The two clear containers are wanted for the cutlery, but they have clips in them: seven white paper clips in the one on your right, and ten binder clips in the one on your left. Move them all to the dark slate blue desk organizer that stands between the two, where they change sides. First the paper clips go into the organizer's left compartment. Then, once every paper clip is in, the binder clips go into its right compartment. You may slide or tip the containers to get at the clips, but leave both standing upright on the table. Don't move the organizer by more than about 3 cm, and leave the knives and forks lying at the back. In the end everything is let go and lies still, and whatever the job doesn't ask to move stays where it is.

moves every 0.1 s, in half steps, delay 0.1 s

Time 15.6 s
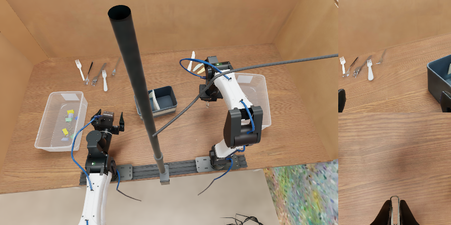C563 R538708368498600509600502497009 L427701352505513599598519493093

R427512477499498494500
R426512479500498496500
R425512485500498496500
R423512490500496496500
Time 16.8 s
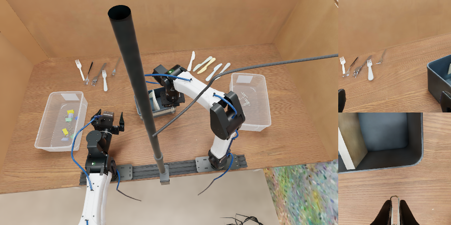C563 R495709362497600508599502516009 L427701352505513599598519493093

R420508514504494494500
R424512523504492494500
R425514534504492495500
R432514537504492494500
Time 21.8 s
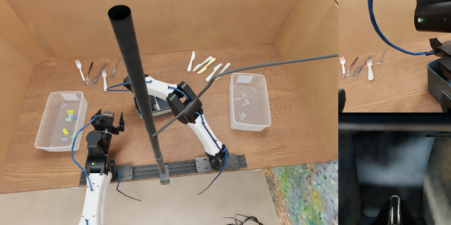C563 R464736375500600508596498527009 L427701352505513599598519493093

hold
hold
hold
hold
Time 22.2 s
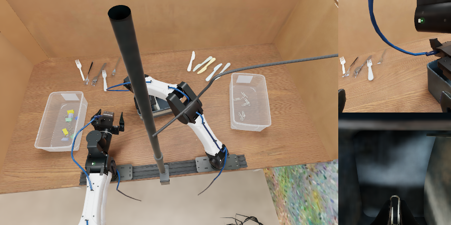C563 R463737374500600508596498527009 L427701352505513599598519492093

hold
hold
hold
hold
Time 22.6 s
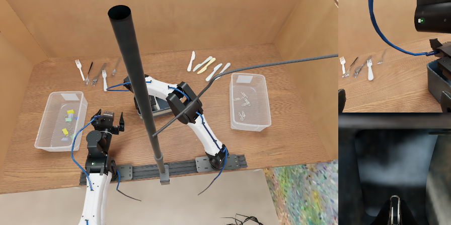C563 R463737374499600507597499526009 L427701352505513599598519492093

R501500502499500498514
R501500502499500498510
hold
R497494504
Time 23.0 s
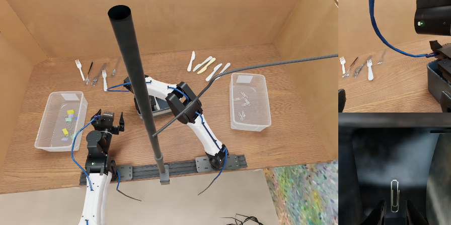C563 R463738374500600506597499526020 L427701352505513599598519492093

R496492505
R496492505
R496492505
R496448505
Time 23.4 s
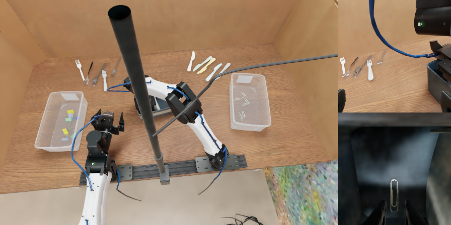C563 R463738374500600506597499526020 L427701352505513599598519492093

R496406505
R489388510505500506500
R488390511506500508500
R507402505505502506500
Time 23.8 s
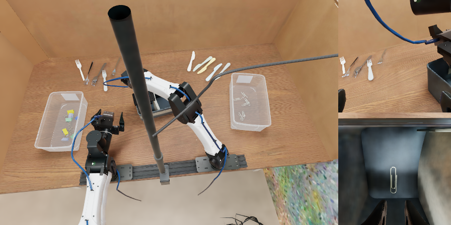C563 R464726374502600504597497526020 L427701352505513599598519492093

R519406506506502508500
R547424503505504506500
R565426505507504510500
R586440501506504508500
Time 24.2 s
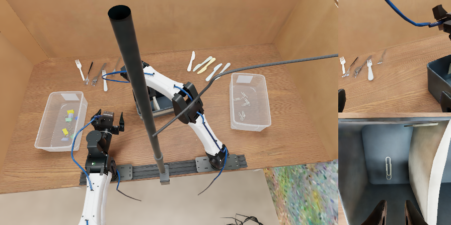C563 R468716373503600504597497524020 L427701352505513599598519493093

R593462497503504505500
R593480493
R592488491499500503506
R591488489501500502506
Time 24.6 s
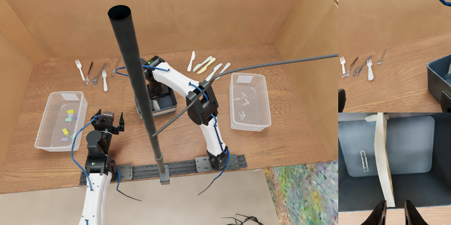C563 R482712374502600504598498520021 L427701352505513599598519493093

R591486489502500504500
R591486489
R591486489502500504500
R588488488
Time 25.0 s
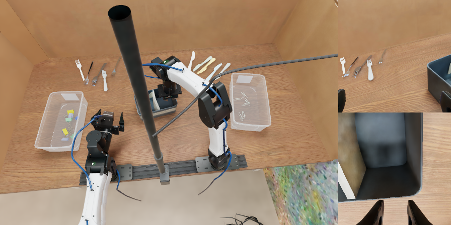C563 R497711373502600503599498516025 L427701352505513599598519493093

R588492488502500504507
R590494487502498504507
R590494487501498502500
R588494486501498502500
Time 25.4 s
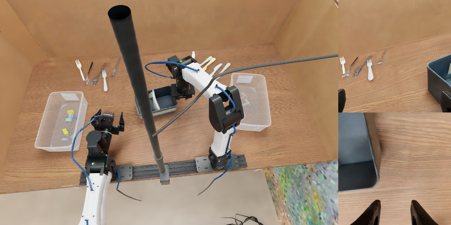C563 R512711372501600503599498513031 L427701352505513599598519492093

R588494486
R587496485502498504500
R587496485502496504506
R585498486501496502506
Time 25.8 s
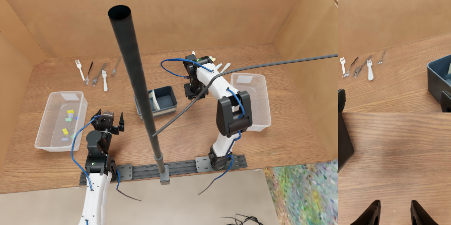C563 R527710372502600502600498509033 L427701352505513599598519492093

R584498484501496502500
R584500484
R585500481501496502500
R583500482
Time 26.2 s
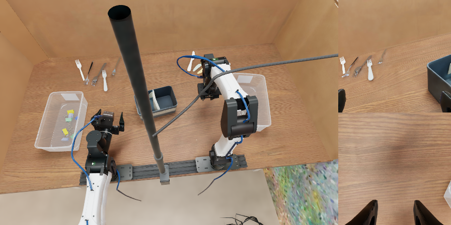C563 R540710371502600502600498506037 L427701352505513599598519492093

R582500480501494502507
R582500480501494502507
R580500481499494503500
R580500481499494503500
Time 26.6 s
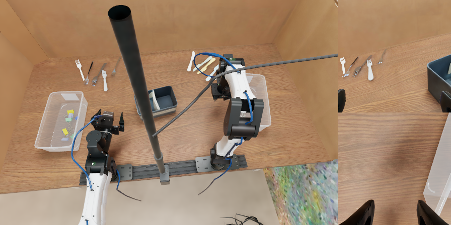C563 R557710370502600501600498502043 L427701352505513599598519492093

R579500482499494503500
R579500487501494502500
R579500491501494502507
R581498496501494502507
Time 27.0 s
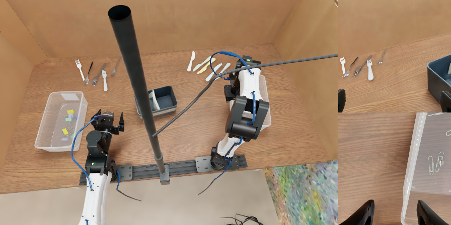C563 R571711368501600500600499500045 L427701352505513599598519492093

R580498499501496502500
R578508498
R576518495501496502500
R563538495
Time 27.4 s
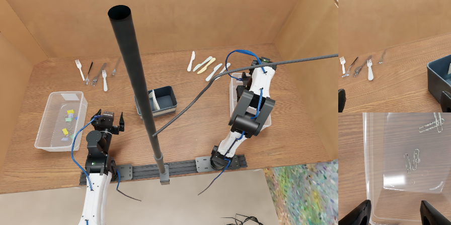C563 R585712367500600498600500497050 L427701352505513599598519492093

R555554501503496501500
R529566499
R507574487497494504500
R493570481496496505500
